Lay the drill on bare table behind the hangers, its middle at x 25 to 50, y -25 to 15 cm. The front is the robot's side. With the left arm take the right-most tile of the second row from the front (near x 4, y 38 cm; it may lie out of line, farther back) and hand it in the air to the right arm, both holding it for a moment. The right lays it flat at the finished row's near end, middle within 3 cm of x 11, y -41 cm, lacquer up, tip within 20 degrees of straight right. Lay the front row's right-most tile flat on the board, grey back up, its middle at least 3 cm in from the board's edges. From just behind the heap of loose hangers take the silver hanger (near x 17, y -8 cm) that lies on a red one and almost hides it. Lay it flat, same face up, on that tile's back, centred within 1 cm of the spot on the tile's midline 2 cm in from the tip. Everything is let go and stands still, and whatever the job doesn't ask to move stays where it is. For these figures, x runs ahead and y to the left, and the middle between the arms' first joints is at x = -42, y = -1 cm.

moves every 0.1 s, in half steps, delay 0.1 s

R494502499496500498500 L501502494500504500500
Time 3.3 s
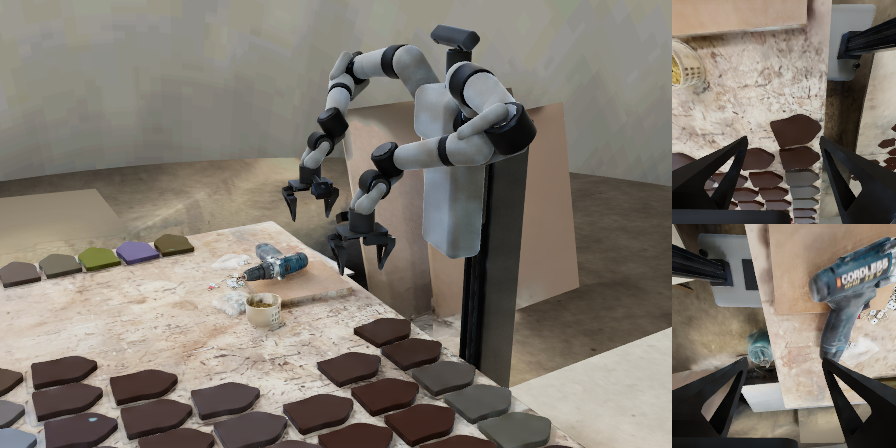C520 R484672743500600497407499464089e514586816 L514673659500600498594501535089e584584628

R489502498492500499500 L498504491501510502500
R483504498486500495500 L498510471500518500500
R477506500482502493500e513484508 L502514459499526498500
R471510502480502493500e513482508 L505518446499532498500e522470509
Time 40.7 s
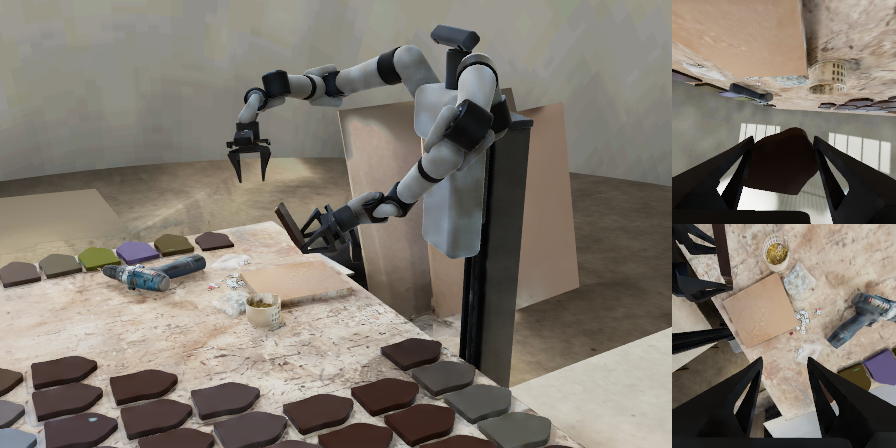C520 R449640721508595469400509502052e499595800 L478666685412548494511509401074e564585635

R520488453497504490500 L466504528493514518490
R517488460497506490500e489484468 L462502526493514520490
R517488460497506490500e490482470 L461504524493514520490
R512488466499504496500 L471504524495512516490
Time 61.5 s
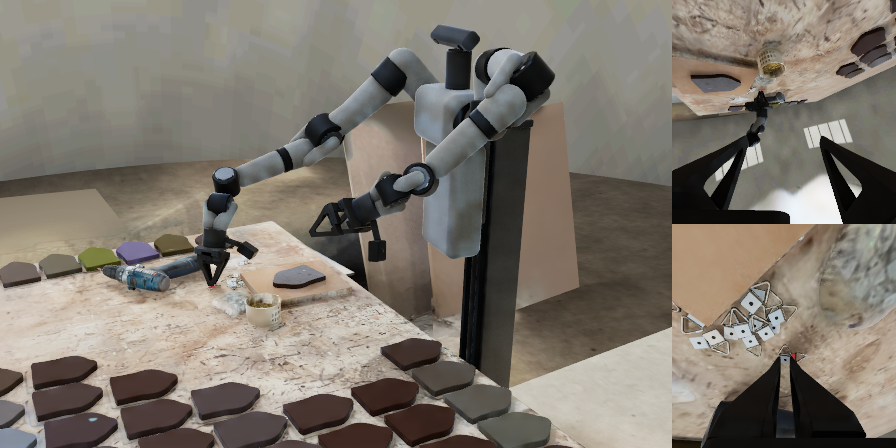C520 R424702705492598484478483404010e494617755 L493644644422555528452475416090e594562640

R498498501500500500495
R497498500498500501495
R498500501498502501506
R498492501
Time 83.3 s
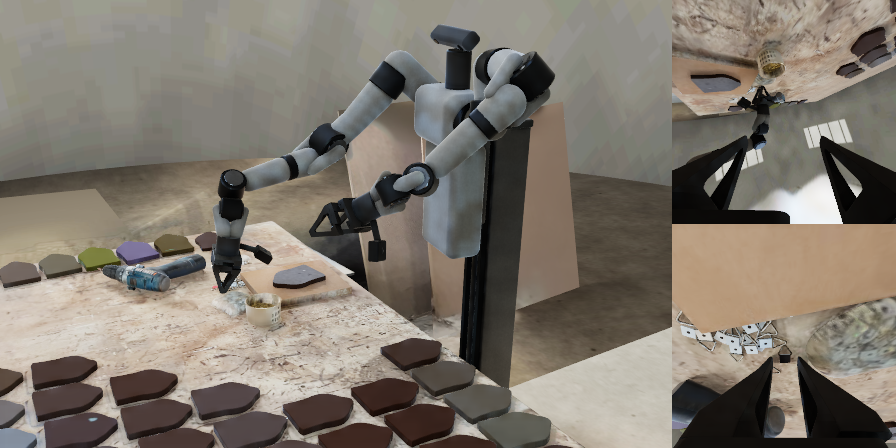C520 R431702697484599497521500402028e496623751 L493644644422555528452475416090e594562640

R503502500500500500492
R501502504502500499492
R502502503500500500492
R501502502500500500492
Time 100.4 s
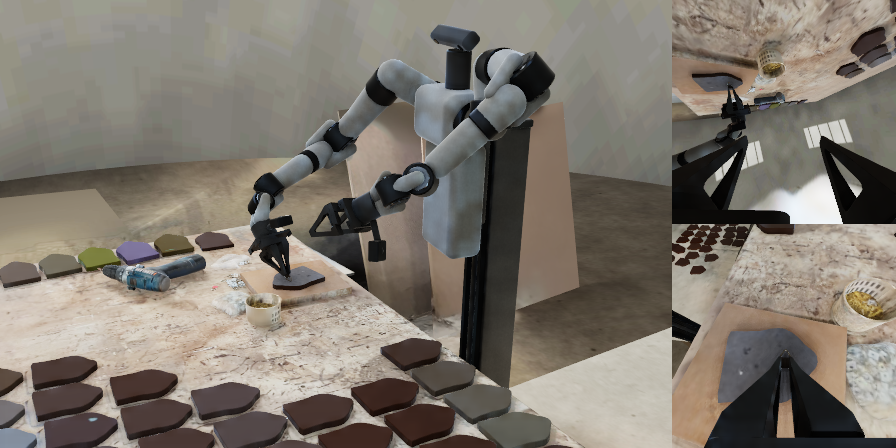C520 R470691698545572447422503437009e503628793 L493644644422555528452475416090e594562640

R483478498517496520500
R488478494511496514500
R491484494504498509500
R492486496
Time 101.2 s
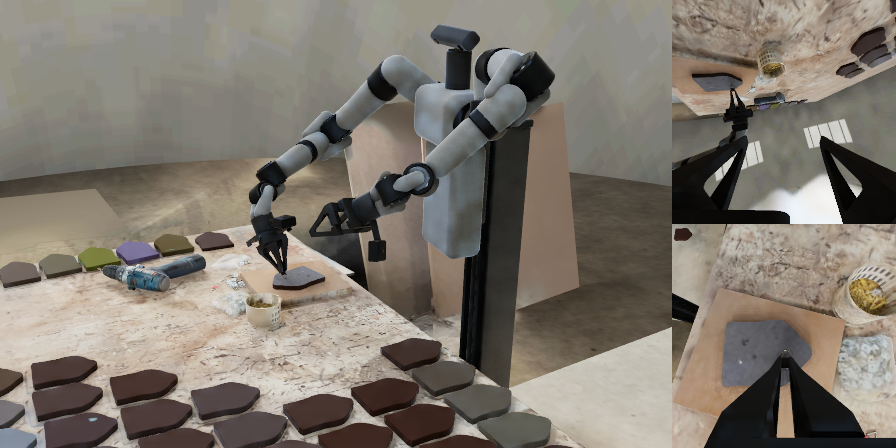C520 R469689698538581456423502436009e501623792 L493644644422555528452475416090e594562640

R496488495
R498492497
R497496500
hold
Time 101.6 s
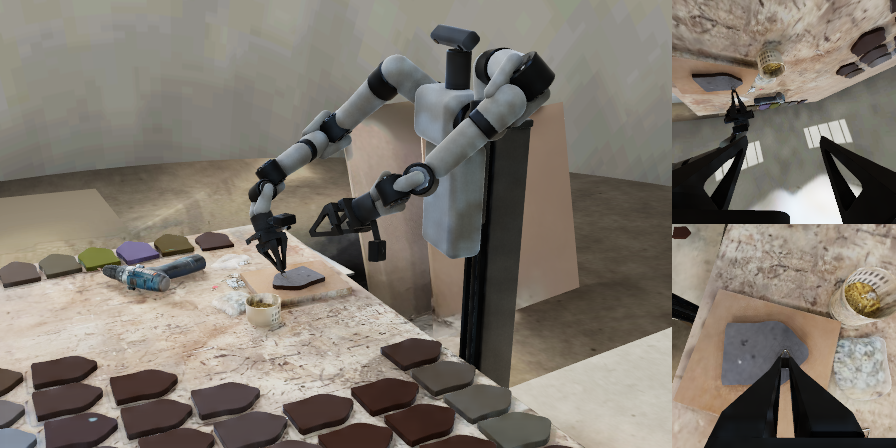C520 R468688698538582456423501436009e500622792 L493644644422555528452475416090e594562640

hold
R498500501505498504500
R500500500509498508500
R500496497518496517500
R504496495522494523500
R498494494526494528500
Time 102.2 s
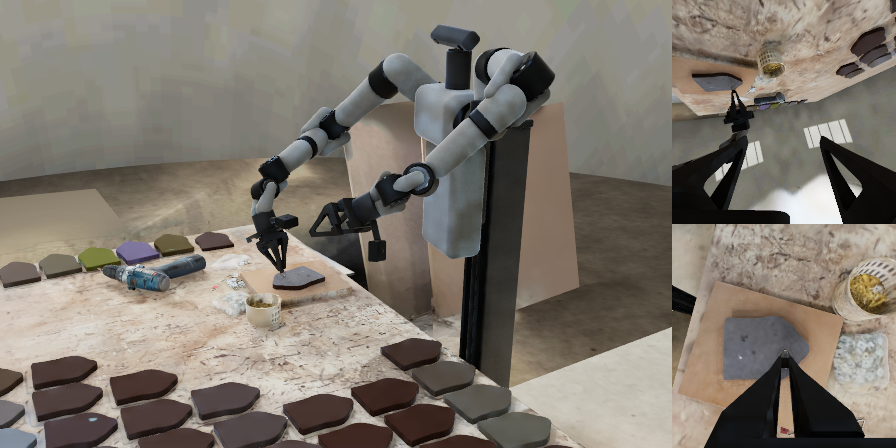C520 R468689699532588465424501435009e500620791 L493644644422555528452475416090e594562640

R496490488524494529500
R499488486524494529500
R500490490526494528500
R502490489527492530500
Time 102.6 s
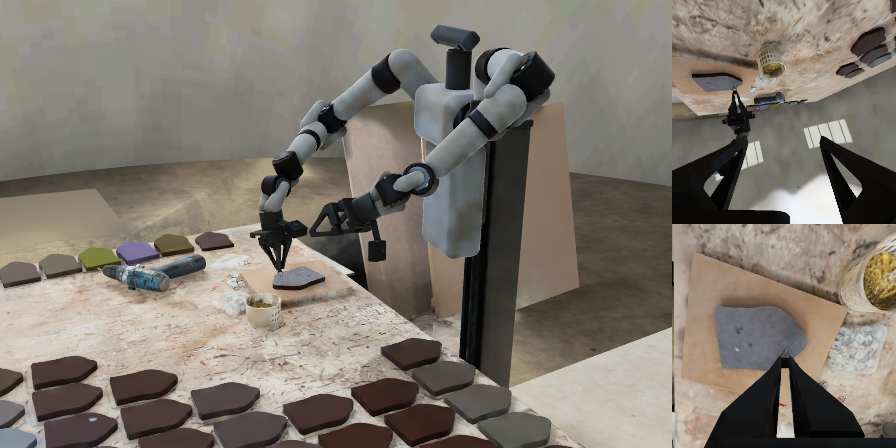C520 R467688699513598483426498433009e497614786 L493644644422555528452475416090e594562640

R502490489529492528500
R502488486526494528500
R499490488526494528500
R498496491528494527500
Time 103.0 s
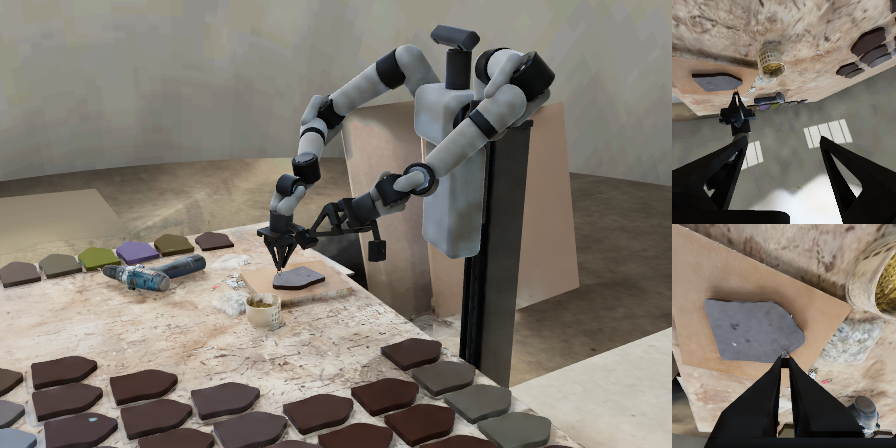C520 R467687697493600502430497429009e495609777 L493644644422555528452475416090e594562640

R500498490529494528500
R500496487527494530500
R500496487526494528500
R500494487526494528500
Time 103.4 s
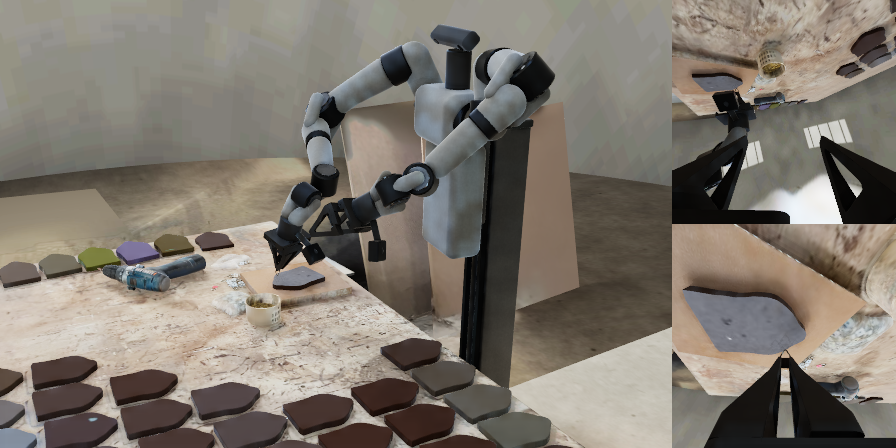C520 R466687697473594521433498426009e495605765 L493644644422555528452475416090e594562640

R502496489527494530500e516468411
R504496485527494530500e522468403
R501492482526494528500
R503494480522494523500
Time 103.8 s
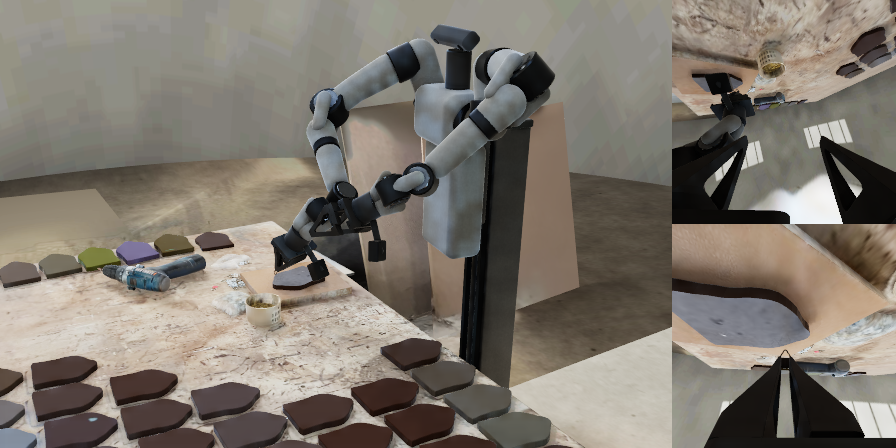C520 R465687697452579539436500423009e498600748 L493644644422555528452475416090e594562640

R505502486520494520500
R504506489511498512500e524492449
R506508491e518490464
R503500490
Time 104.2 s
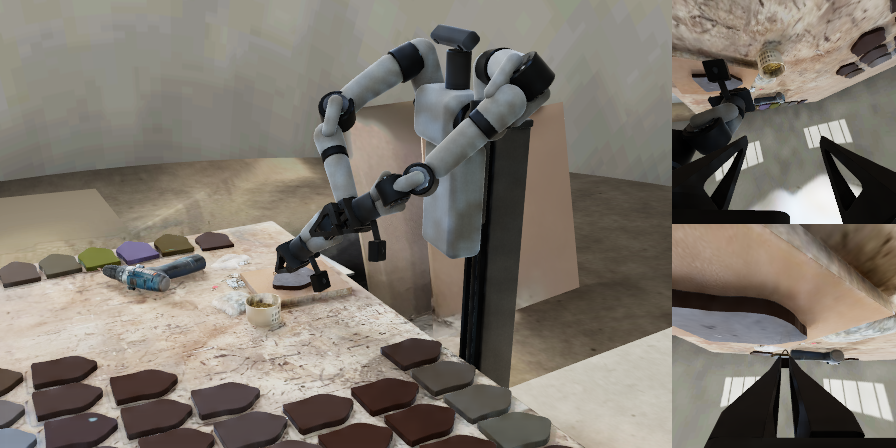C520 R466689696446570546437502422009e502600738 L493644644422555528452475416090e594562640

R498496494
hold
hold
R502504499
R503506498
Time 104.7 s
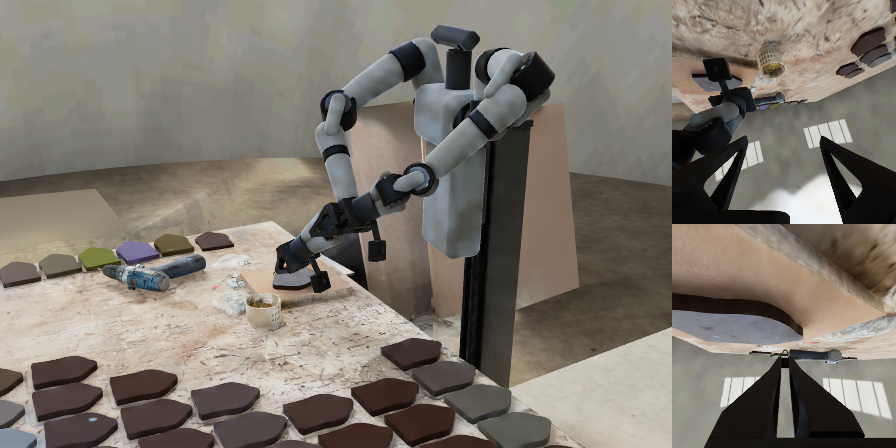C520 R465688695445570545438501422009e503599737 L493644644422555528452475416090e594562640

R504512499
R504514499
R506516501e508500487
R507512500e509498486
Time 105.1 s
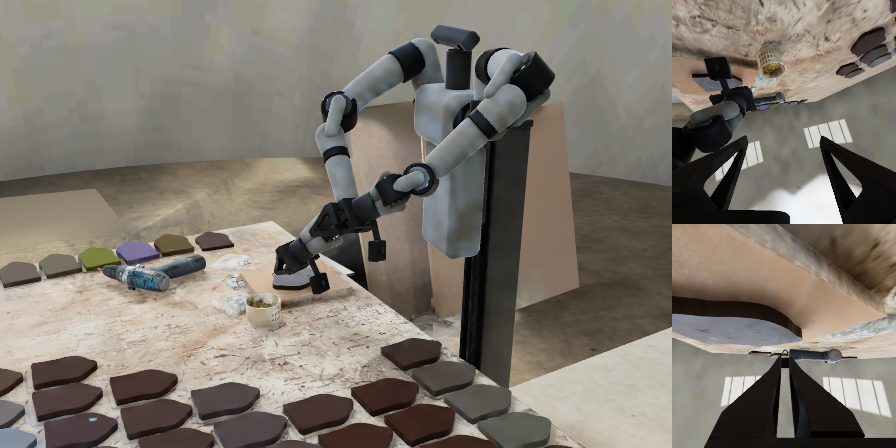C520 R465689695444570545437501422009e503600736 L493644644422555528452475416090e594562640

R505504496500498500525
R497496492500498503525
R498498497498500501516
hold
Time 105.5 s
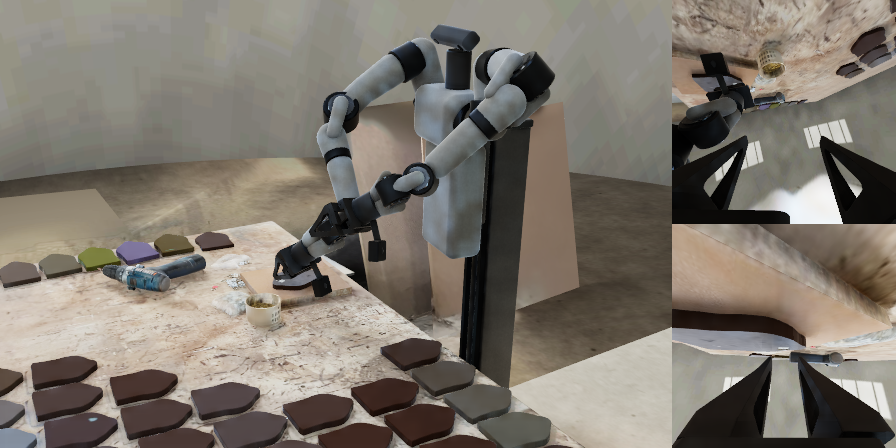C520 R466691696445570545438501422032e504600735 L493644644422555528452475416090e594562640

hold
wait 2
R502496499
R502492499
R499484498498500497500
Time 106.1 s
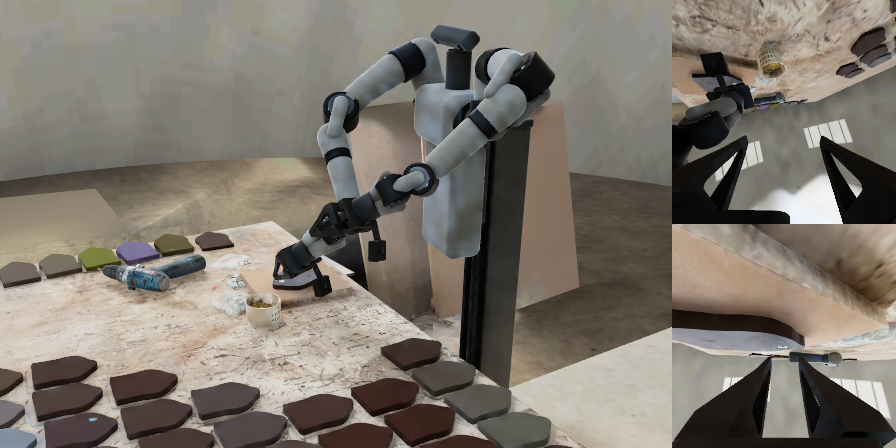C520 R467690695444570545438501421032e504599735 L493644644422555528452475416090e594562640

R497478500496500495500
R494480502490502487500
R493488508484502479500
R490490510482502476500
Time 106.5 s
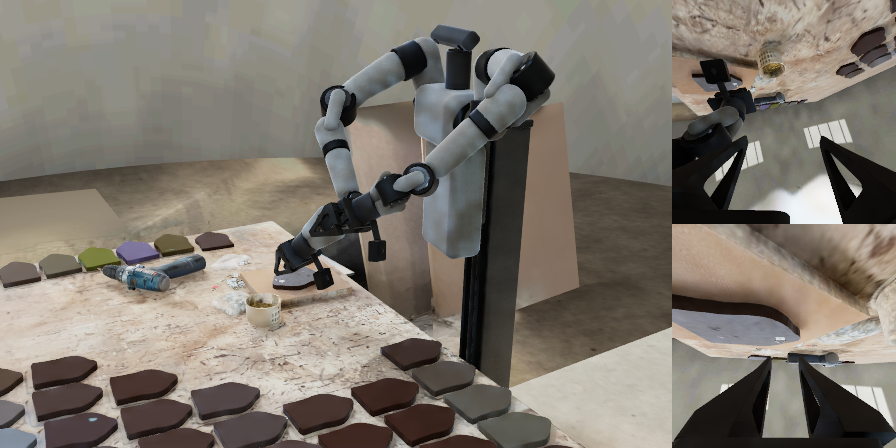C520 R467687693449576540439500421032e502596739 L493644644422555528452475416090e594562640

R489494516482502473500e476478561
R492496513481502472500
R492494509480502473500
R492496509480502473500
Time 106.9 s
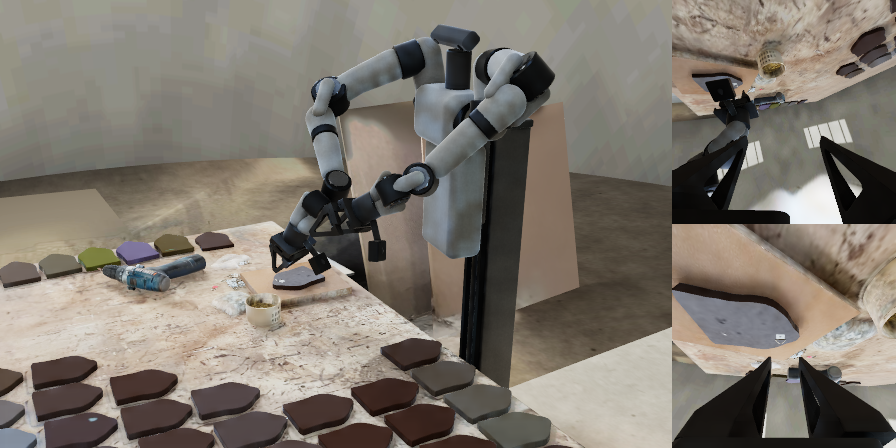C520 R466686694464589528439501421032e497592750 L493644644422555528452475416090e594562640

R496500511478502471500
R501502512480502470500
R501504512481502472500
R499504508487502480500
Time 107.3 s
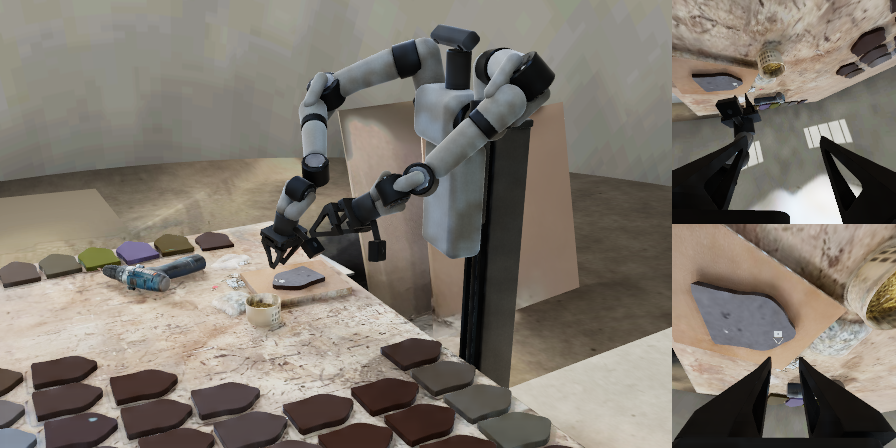C520 R465684694483598513439500421032e495592762 L493644644422555528452475416090e594562640

R500504507492502486500
R505506504497500492500
R506504501
R504504502
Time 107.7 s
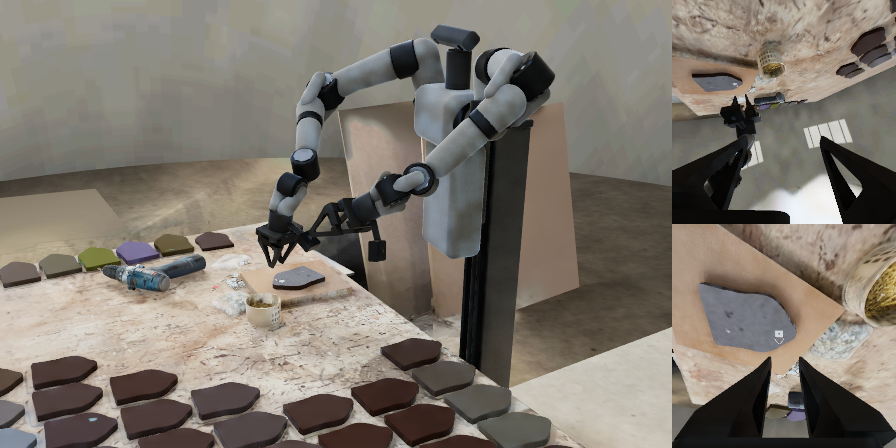C520 R465684695488599510438500421032e494592766 L493644644422555528452475416090e594562640

R504504502
R502504503
R504504502
hold
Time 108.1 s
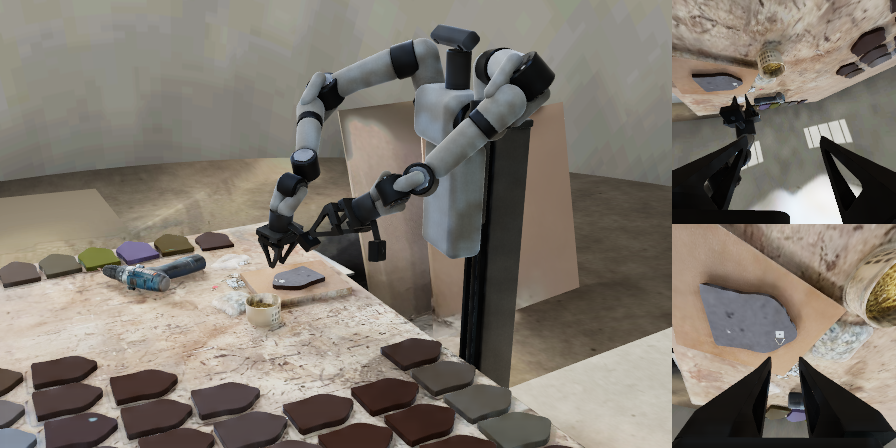C520 R465684695488599510438501421032e494593766 L493644644422555528452475416090e594562640

hold
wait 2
R506512498496502495494
R510524500493504490494
R513532500492504489500
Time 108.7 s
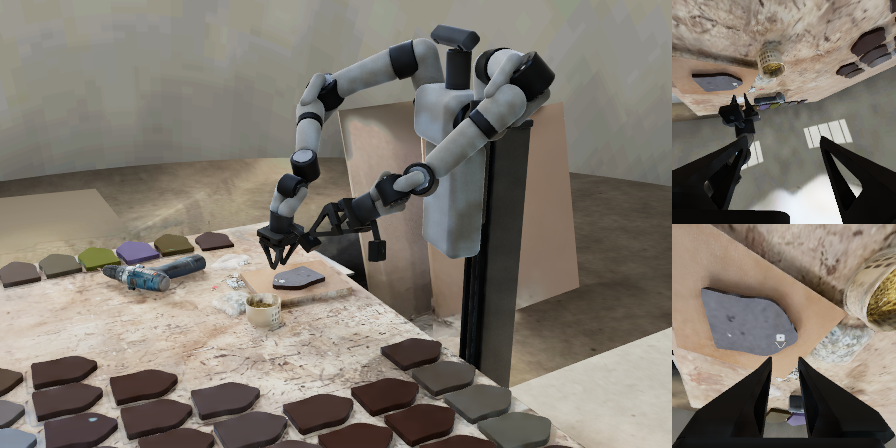C520 R467686694492599507438501422027e494594767 L493644644422555528452475416090e594562640

R508530504494504492500
R504524502495504494500
R503518500495504494500
R500516500
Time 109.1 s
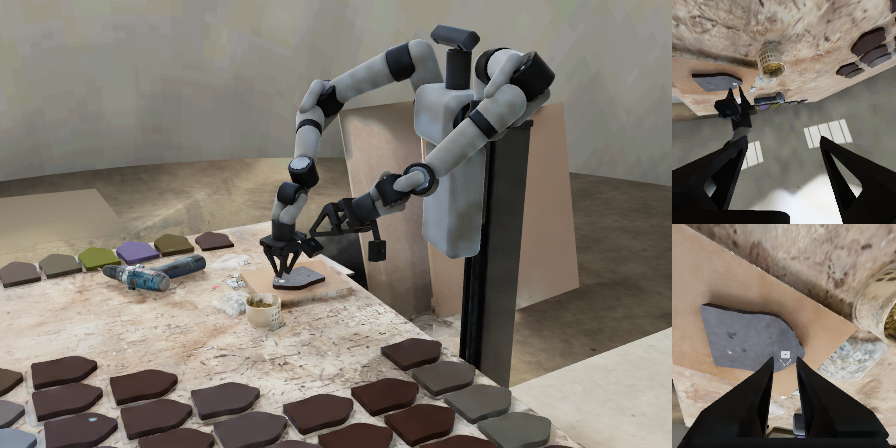C520 R469691694497600504437501422027e494598768 L493644644422555528452475416090e594562640

R497514502
R496512501
R497510500
R497508500
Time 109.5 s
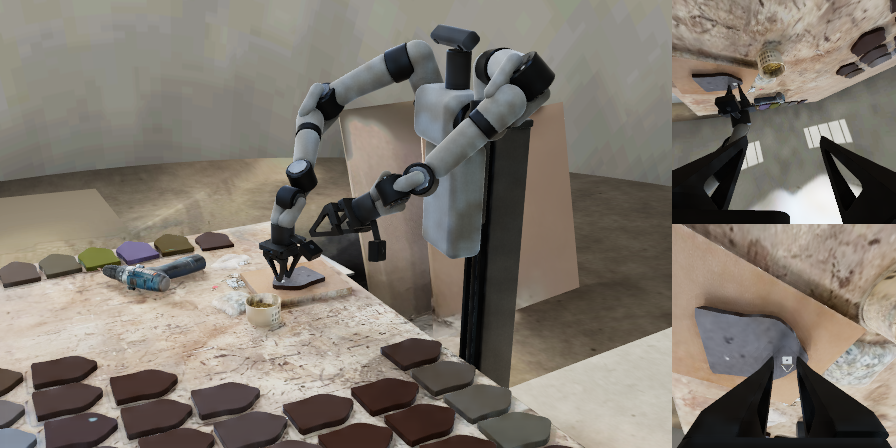C520 R469694695499600503435501424027e494600769 L493644644422555528452475416090e594562640

R497508500
R497508500
R498506497
R499502496
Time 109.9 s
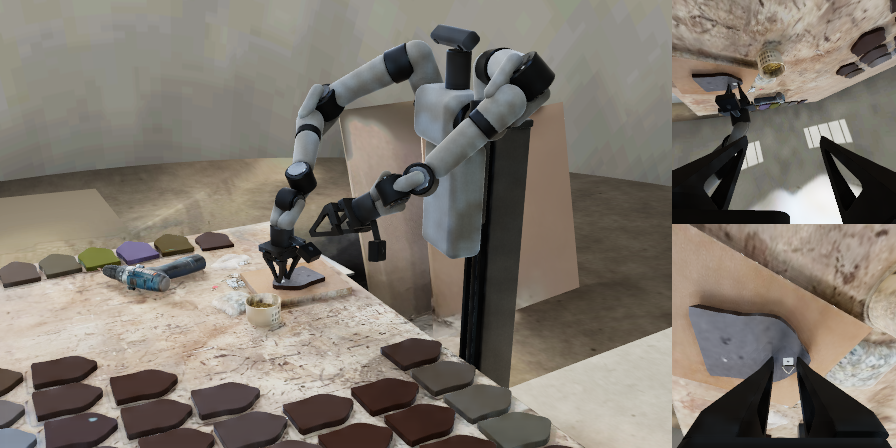C520 R468695696499600503435501424027e494600769 L493644644422555528452475416090e594562640

R499502496
R500502497
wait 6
R500502500
hold
R500502500500500500495
R500502500500500500495
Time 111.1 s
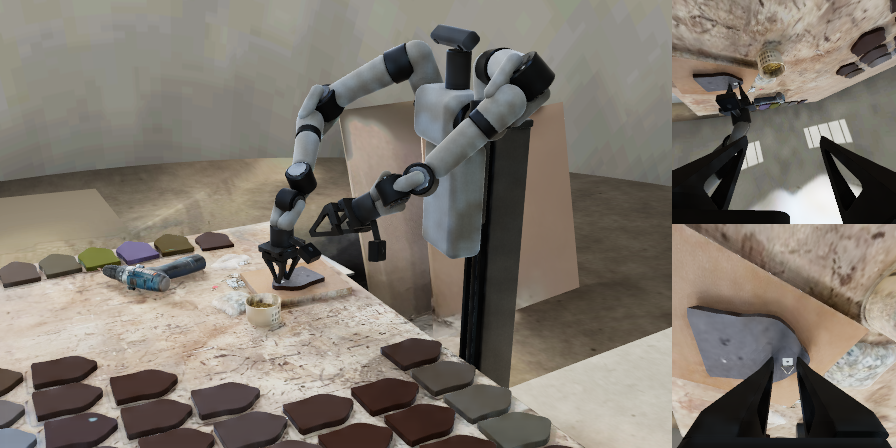C520 R468695695498600503435501424026e494601768 L493644644422555528452475416090e594562640

R501502502500500500492
R500502503500500500492
R500502503500500500492
R500502503500500500493
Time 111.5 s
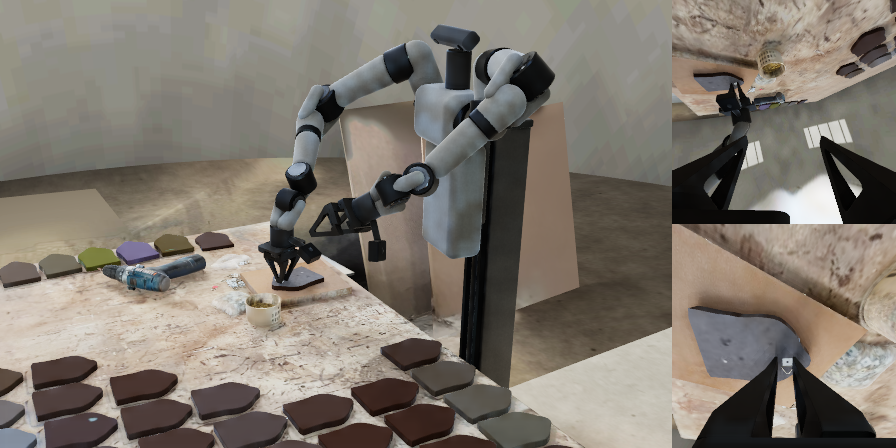C520 R468695695498600502435500424015e494601768 L493644644422555528452475416090e594562640

R500502503500500500494
R500502503500500500495
R500502503
R501502504
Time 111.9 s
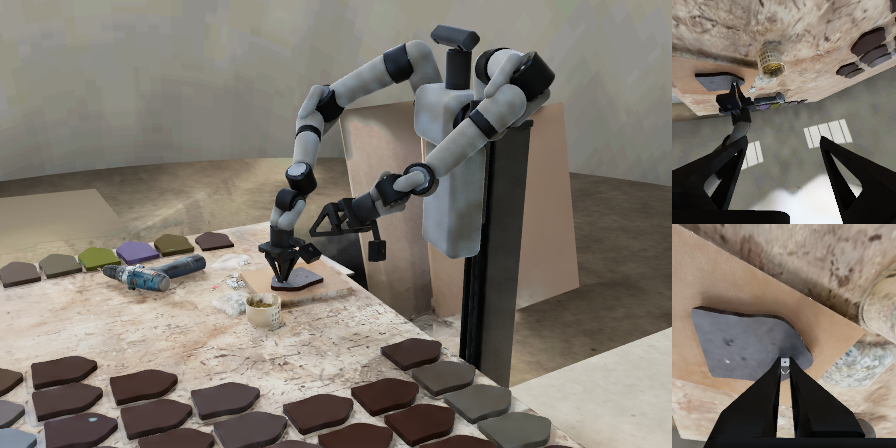C520 R468695695498600502435500424009e494601768 L493644644422555528452475416090e594562640

R501502504
R500502503
R500500503
R499496506
R500492503
R500486497
R500486493
R497486490
R494488489
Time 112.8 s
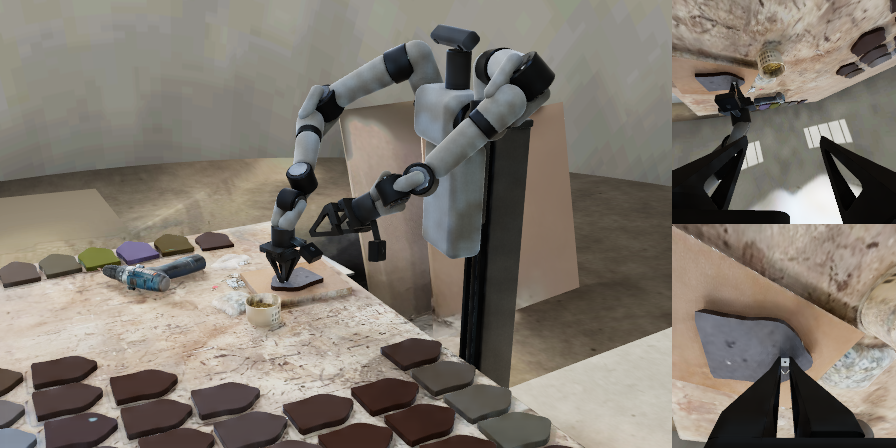C520 R469695694498600502436500423009e494601768 L493644644422555528452475416090e594562640

R494488492
R494488492
R493488490
R494488492
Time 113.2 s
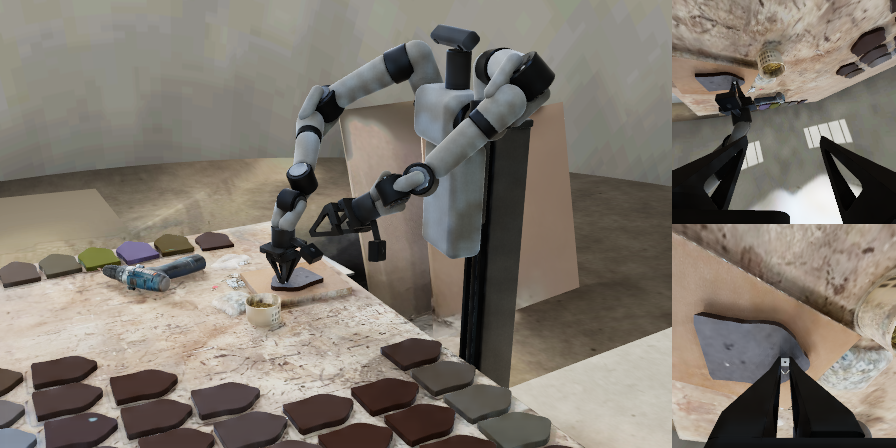C520 R469694693498600502436500423009e494601767 L493644644422555528452475416090e594562640

R495488496
R493488500
R493488500
R493488500
R493490500
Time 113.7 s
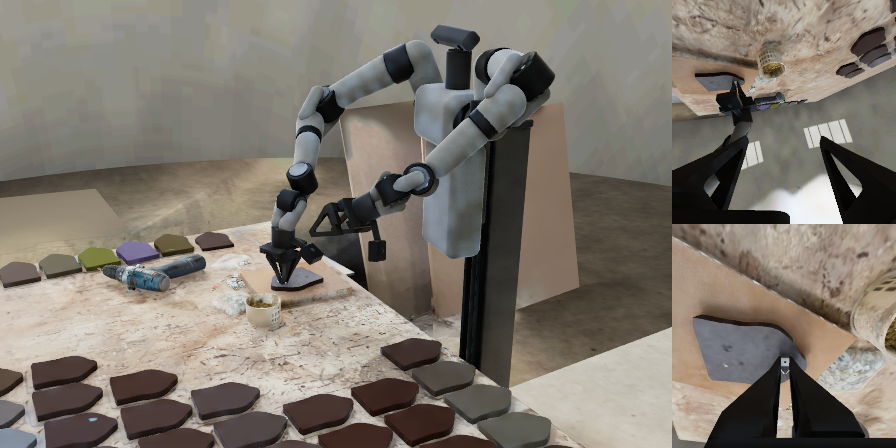C520 R469694692499600502436500423009e494601766 L493644644422555528452475416090e594562640

R493490500
R496494501
R497496500
hold
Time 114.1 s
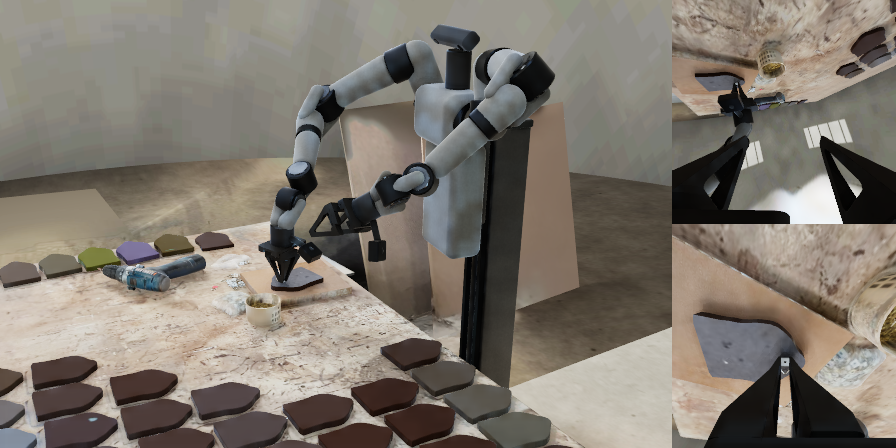C520 R468693692498600502436500423009e494601766 L493644644422555528452475416090e594562640

hold
R499500498
R498502497
R496506495
R500510493
R504512495
